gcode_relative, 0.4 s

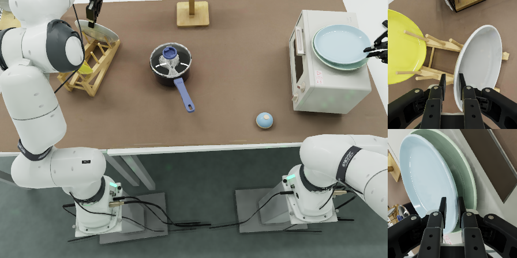R 344 -576 256, 43 46 -78, -58 -52 -63, 19. L 605 405 183, -35 40 -85, 91 -6 -41, 23. Camera -234 23 988, 41 0 -91, -4 -100 -2

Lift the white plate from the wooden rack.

T1 G91 G1 X-8.4 Y-8.0 Z2.2 A0.0 B0.0 C0.0 S23.9
T2 G91 G1 X-0.1 Y-0.1 Z1.1 A0.0 B-0.1 C-0.2 S0.0
